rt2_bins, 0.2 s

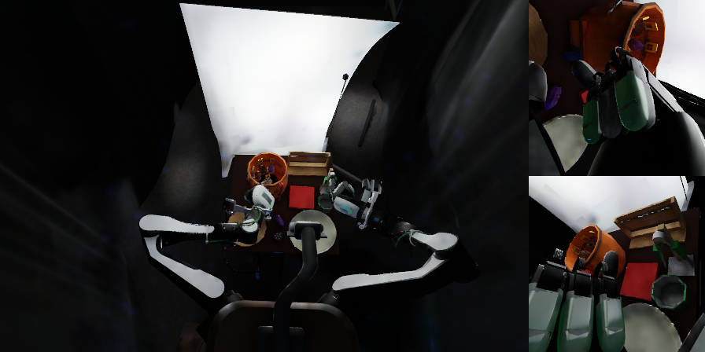R 423 -253 250, 76 -17 -63, -9 -98 15, 94, tips 40 132 71, 42 10 78, 22 76 6, 35 73 -11, 48 73 -25. L 359 110 153, 7 13 -99, 91 -41 1, 30, tips 31 -98 72, 32 -42 75, 20 -73 13, 36 -71 1, 49 -73 -16. Camera -149 27 1256, 51 2 -86, 2 -100 -2

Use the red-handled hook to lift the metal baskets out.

0 128 128 128 128 128 128 0 128 128 128 128 128 128 128 128 128 128 128 128 128 128 128 134 120 146 148 116 111 157 128 127 128 128 129 128 128 128 128 128 128 128 128 128 128
